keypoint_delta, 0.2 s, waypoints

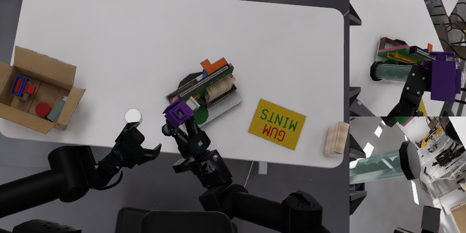R 5 1176 273, -53 -29 80, -62 -51 -59, 48. L -79 1228 227, 52 63 58, 71 5 -70, 86. Camera 1420, 0 97 23, 100 0 0

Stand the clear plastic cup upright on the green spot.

R492506492478482479537521534 L490500537485526473489520488
